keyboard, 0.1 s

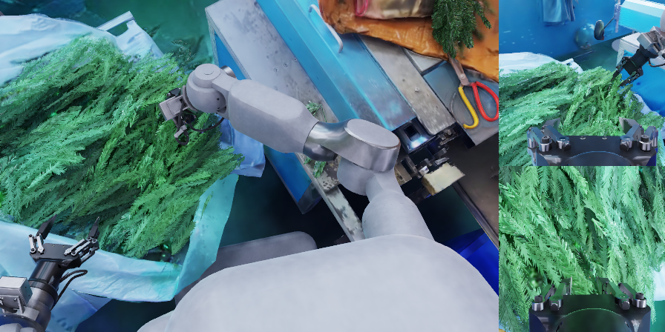R -216 1070 434, -44 88 17, -46 -38 80, 36. L -359 867 118, 6 58 81, 100 0 -7, 88. Camera 1009, 0 97 26, 100 0 0

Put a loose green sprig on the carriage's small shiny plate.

R> s1 x5
